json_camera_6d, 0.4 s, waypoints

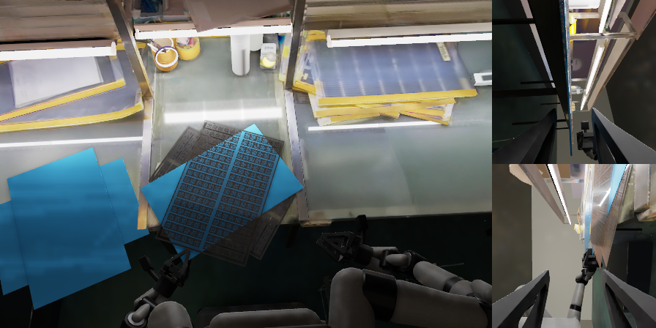R 219 215 1159, -93 -34 13, -3 41 91, 59. L -174 268 1220, 53 -79 30, -3 -37 -93, 39. Camera 1224, 0 -43 -90
{"right": {"position": [0.219, 0.215, 1.159], "rotation": [0.360, -0.845, 0.395, -0.026, 0.414, 0.910], "gripper": 0.059}, "left": {"position": [-0.174, 0.268, 1.220], "rotation": [-0.846, -0.486, 0.219, -0.026, -0.374, -0.927], "gripper": 0.039}}

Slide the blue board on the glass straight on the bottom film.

{"right": {"position": [0.220, 0.215, 1.160], "rotation": [0.359, -0.845, 0.397, -0.013, 0.421, 0.907], "gripper": 0.060}, "left": {"position": [-0.186, 0.314, 1.205], "rotation": [-0.833, -0.501, 0.236, -0.001, -0.425, -0.905], "gripper": 0.040}}
